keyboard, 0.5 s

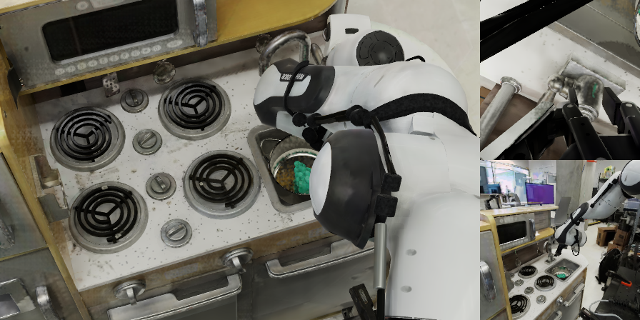R 142 1142 841, -12 87 48, -70 27 -66, 29. Camera 1290, 0 86 52, 100 0 0

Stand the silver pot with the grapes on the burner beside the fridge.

> a9 r2 s13 k2 q2
